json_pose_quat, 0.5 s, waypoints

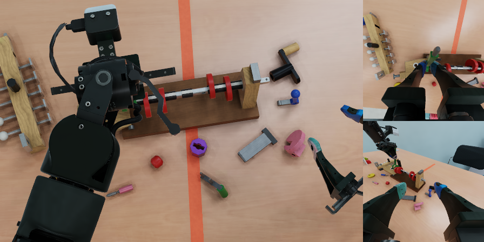R 253 -193 155, 78 61 -11, 62 -78 8, 58. L 360 101 117, 42 3 -91, 11 -99 2, 7. Camera 40 25 918, 30 -2 -95, -6 -100 0
{"right": {"position": [0.253, -0.193, 0.155], "rotation": [0.193, -0.696, -0.270, -0.637], "gripper": 0.058}, "left": {"position": [0.360, 0.101, 0.117], "rotation": [0.003, -0.975, -0.057, -0.215], "gripper": 0.007}}

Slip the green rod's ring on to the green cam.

{"right": {"gripper": 0.059}, "left": {"position": [0.362, 0.096, 0.118], "rotation": [0.010, -0.975, -0.062, -0.214], "gripper": 0.000}}
